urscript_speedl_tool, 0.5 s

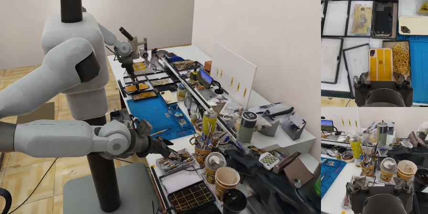R 69 644 636, 67 60 43, 55 -2 -83, 89. L -169 794 1395, 23 97 9, 38 -1 -93, 77. Camera 852, 0 57 82, 100 1 0

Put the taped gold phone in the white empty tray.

speedl(in_tool([0.000, 0.000, 0.000, 0.00, 0.00, 0.00]), a=5) # right
rq_move(0) # right
speedl(in_tool([0.008, -0.096, 0.021, 0.12, 0.01, -0.42]), a=5) # left
rq_move(77) # left
